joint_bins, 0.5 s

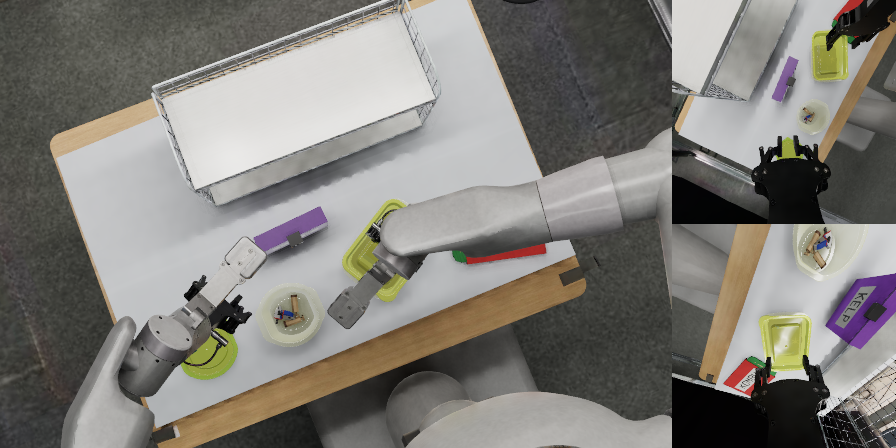R joints 63 21 -101 -96 -7 48 63, 303 -21 113, 0 1 -100, 87 50 1, 58. L joints -70 75 100 -114 -49 42 -22, 332 240 192, 17 -30 -94, -88 -48 0, 21. Camera 285 88 1378, 7 -3 -100, -38 -92 0

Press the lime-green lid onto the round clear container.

128 128 128 129 128 128 128 209 136 123 135 145 129 127 133 71
